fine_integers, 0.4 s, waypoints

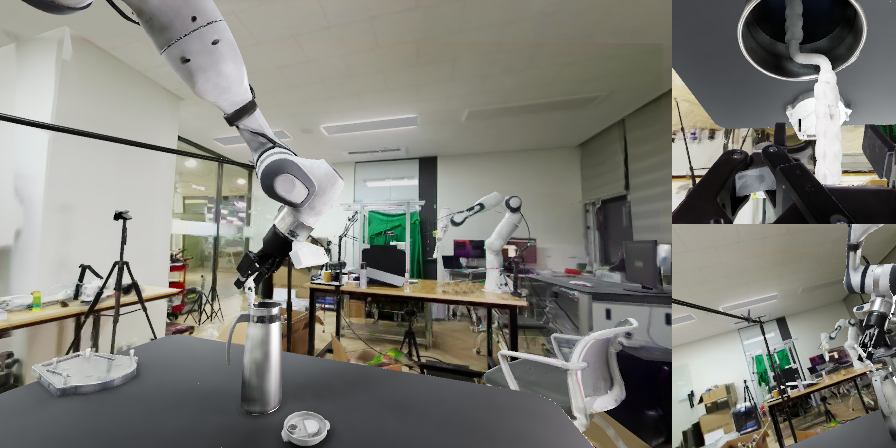R 611 135 284, -1 65 -76, -100 -2 0, 56. Camera 94 -334 383, 91 41 7, 41 -91 2
61083,13467,28362,-18294,17925,6765,5598

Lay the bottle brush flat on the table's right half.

61022,13289,28619,-18282,17914,6764,5638
